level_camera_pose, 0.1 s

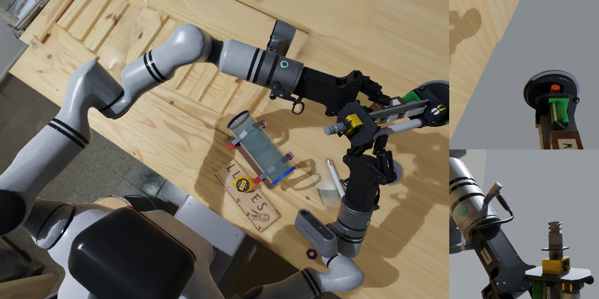R 213 396 91, 1 -64 77, 44 -69 -58, 14. L 212 389 150, 93 12 -34, 23 -92 30, 30. Camera 763, -10 97 20, 99 10 0
R553599273501436577544431442014 L553597288593512466523408530030

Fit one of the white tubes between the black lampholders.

R553599273501436577544431442000 L553597287593512466523408530000
